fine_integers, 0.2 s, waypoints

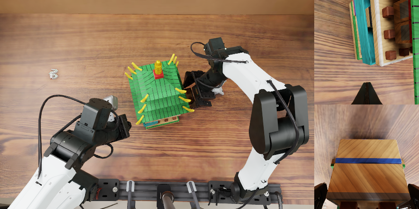R 321 -87 76, -12 49 -87, -97 -25 0, 81. L 193 116 136, 43 -44 -79, 12 -84 53, 0. Camera -7 14 837, 36 2 -93, 2 -100 -1
32072,-8707,7592,-21781,16926,5803,8086,19333,11610,13571,25420,3181,5298,0

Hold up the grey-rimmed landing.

31939,-8684,7304,-21797,16982,5915,7796,19315,11607,13572,25406,3180,5307,0
